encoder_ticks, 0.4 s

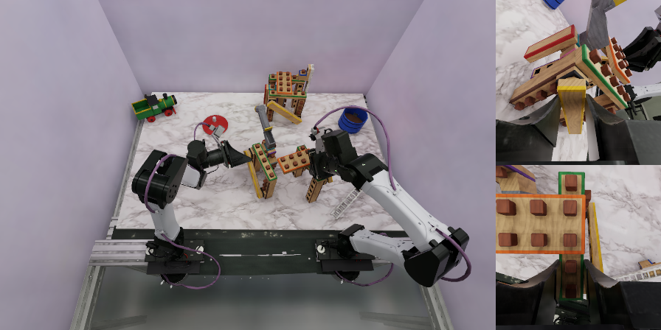R joints 29 60 57 -48 7 7, 240 -190 187, 59 19 -79, 34 -94 3, 31. L joints -18 106 33 72 52 -52, 315 49 138, 35 -94 -1, -56 -22 80, 31. Camera -161 69 939, 48 -3 -87, -1 -100 2
2382,2736,2696,1506,2129,2122,31,1843,3249,2421,2870,2639,1453,31

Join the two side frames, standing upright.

2408,2730,2694,1581,2134,2125,0,1843,3249,2421,2870,2639,1453,0
